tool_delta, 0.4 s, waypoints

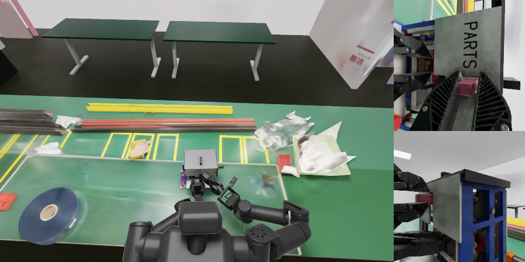R 32 1075 539, -73 0 68, 0 100 0, 22. L 8 1179 591, -3 24 97, 100 -2 4, 32. Camera 1324, 1 77 64, 100 -1 0

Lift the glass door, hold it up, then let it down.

R500500500500500500487 L500500500500500500515
